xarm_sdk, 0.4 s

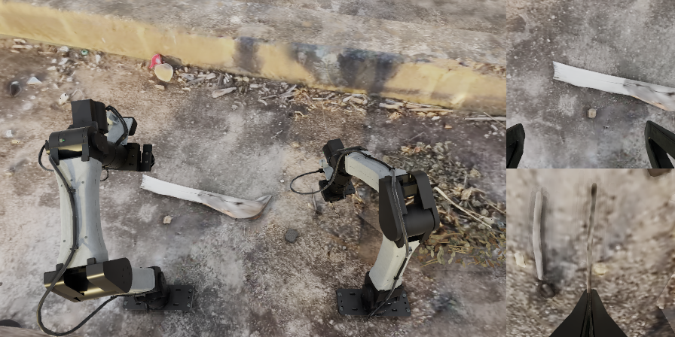R 319 -227 46, 1 1 -100, 23 -97 0, 2. L 279 350 321, 49 -1 -87, -1 -100 1, 98. Camera -166 5 941, 56 4 -83, 3 -100 -3
right.set_servo_cartesian([318.7, -227.2, 45.8, -179.8, -0.5, 13.1])
right.set_gripper_position(14)
left.set_servo_cartesian([278.9, 350.3, 320.8, 179.5, -29.4, -0.3])
left.set_gripper_position(850)

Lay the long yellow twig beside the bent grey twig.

right.set_servo_cartesian([342.4, -215.5, 30.7, -180.0, 0.7, 0.0])
right.set_gripper_position(0)
